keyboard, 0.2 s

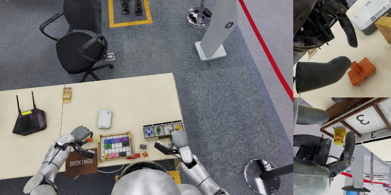R 134 1227 369, -9 97 21, -38 -23 89, 32, tips -52 145 34, -14 181 84, -19 120 31, -40 123 35, -59 115 34. L -372 1254 367, -5 99 10, -61 5 -79, 21, tips 44 -120 84, 40 -149 119, 16 -111 61, -1 -116 67, -23 -112 66. Camera 1305, -1 89 46, 100 2 0

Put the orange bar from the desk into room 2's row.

R> z2 L> a5 f2 w1 z5
